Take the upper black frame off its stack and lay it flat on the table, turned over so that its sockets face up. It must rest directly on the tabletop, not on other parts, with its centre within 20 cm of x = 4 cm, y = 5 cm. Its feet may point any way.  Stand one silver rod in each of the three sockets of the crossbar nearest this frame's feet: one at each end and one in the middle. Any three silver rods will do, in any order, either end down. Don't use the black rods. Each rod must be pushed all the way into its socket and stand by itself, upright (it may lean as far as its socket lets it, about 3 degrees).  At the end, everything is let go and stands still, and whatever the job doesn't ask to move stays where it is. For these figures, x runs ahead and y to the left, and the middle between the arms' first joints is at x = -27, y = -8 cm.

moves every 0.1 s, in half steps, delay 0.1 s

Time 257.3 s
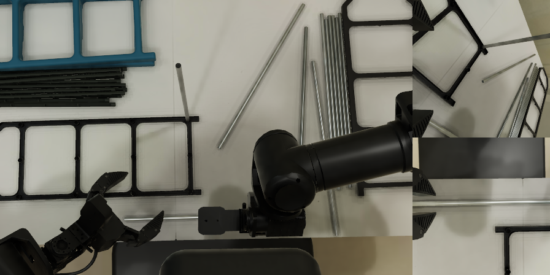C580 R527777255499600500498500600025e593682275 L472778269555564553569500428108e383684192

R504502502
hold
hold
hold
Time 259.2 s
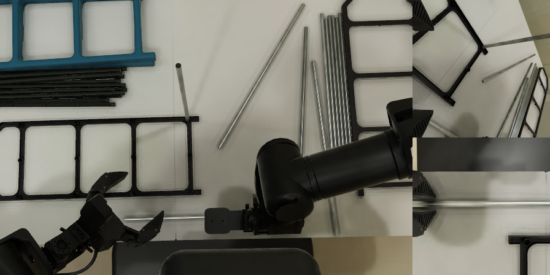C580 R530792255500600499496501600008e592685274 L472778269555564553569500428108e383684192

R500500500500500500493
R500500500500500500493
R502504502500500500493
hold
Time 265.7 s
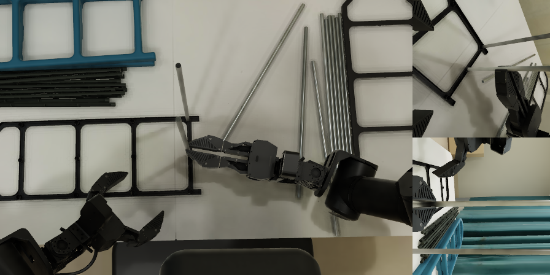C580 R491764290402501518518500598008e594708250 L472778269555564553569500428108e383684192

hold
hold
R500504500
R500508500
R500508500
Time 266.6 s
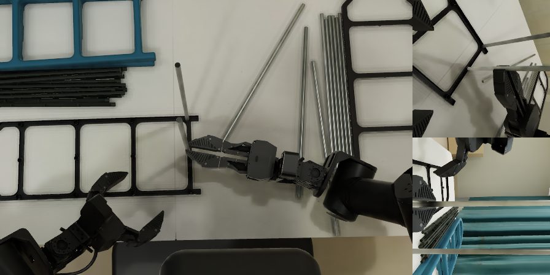C580 R491765290402500518518500598019e593709249 L472778269555564553569500428108e383684192

R500498500500500500507
R521498496
R541496493
R569500492493506493500
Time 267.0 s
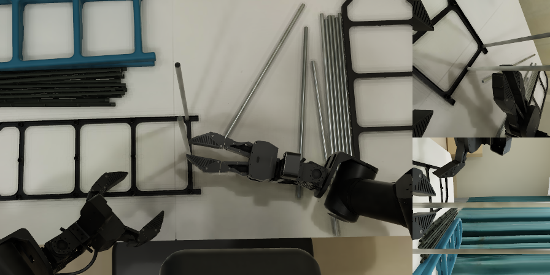C580 R493764289402499518518500598025e595708249 L472778269555564553569500428108e383684192

R584504490484512486500
R587508496472522479500
R580504501467528474500e613414477
R570500500463528473500e602410470
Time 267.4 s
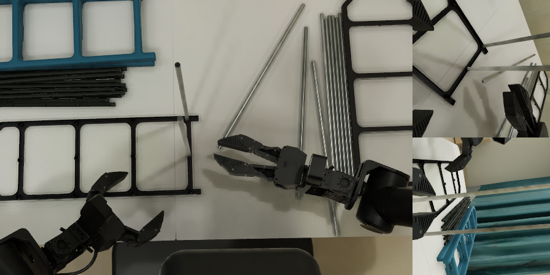C580 R510767289406518531533513593025e613695247 L472778269555564553569500428108e383684192

R566496508463530473500
R557494511465532474500
R556496507463530471500
R552498504463530473500
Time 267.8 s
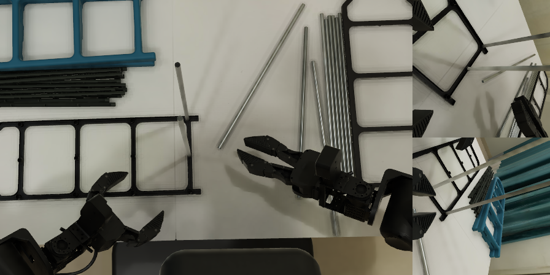C580 R523769290422546542557528577026e628680242 L472778269555564553569500428108e383684192

R551494510465530474500
R549498508465530472500
R547494514465530472500
R543494513465530474500
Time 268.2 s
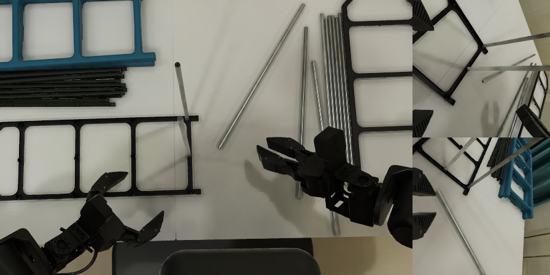C580 R533771291441569542577532556026e633671240 L472778269555564553569500428108e383684192

R542494517467530474500
R540498517467528474500
R536500516467528474500
R538502519467528472500e475512541
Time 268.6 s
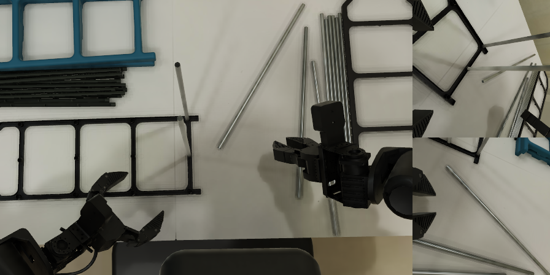C580 R543772292466589531592526528026e632668245 L472778269555564553569500428108e383684192

R540506519467528472500e471516543
R534508516469526476500
R531510514470524478500
R526510515478520481500
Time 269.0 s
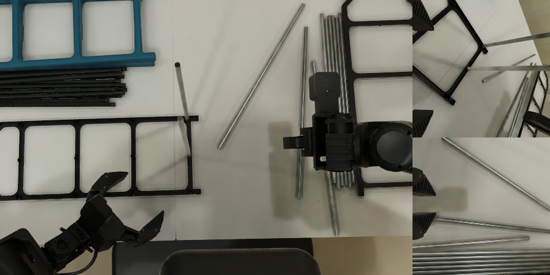C580 R552774294491599509600509501026e625670254 L472778269555564553569500428108e383684192

R521512513484516484500
R515516508487510490500
R509516507493508495500
R508510503496504496500
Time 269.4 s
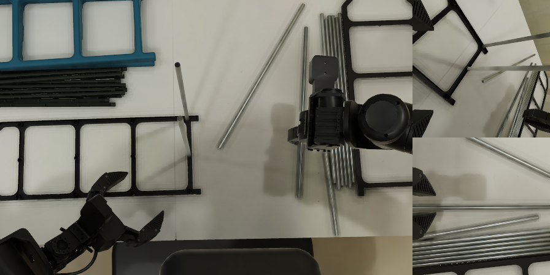C580 R555777296498600501600502492026e621672259 L472778269555564553569500428108e383684192

R502504500
hold
hold
hold
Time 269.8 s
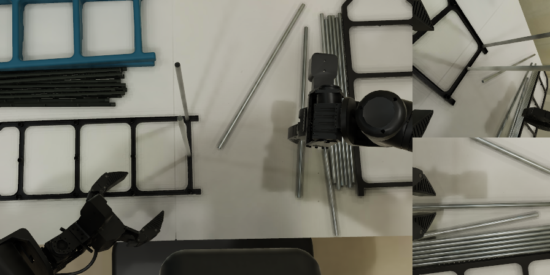C580 R556777296499600500600501491026e620672260 L472778269555564553569500428108e383684192

hold
R504510482
R506520466500498500500
R506544466
R505562478
R503562488
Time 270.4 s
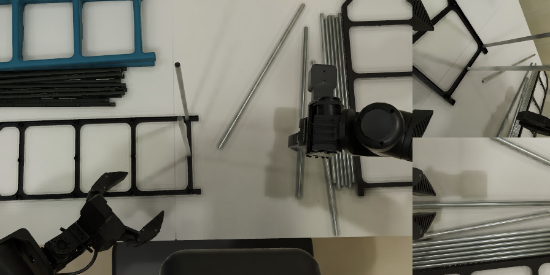C580 R556783292499600501600501492026e620674259 L472778269555564553569500428108e383684192

R501552492
R502534496
R502520496
R502510498
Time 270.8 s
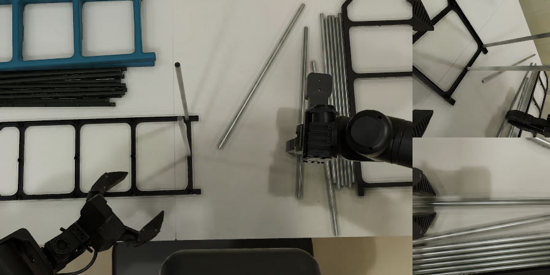C580 R557792291499600500600501492026e618678259 L472778269555564553569500428108e383684192

R500508500
R500506500500498500474
R500506500500498500474
R500504498498500500482
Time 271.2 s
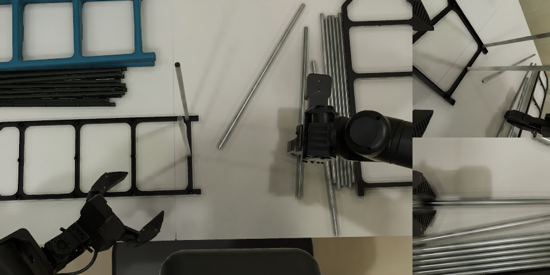C580 R556793291499600500600501492014e617678259 L472778269555564553569500428108e383684192

R504504498498500498493
R504504498500500498493e501508494
R504504498500500500493e503508492
R502488496502500500493
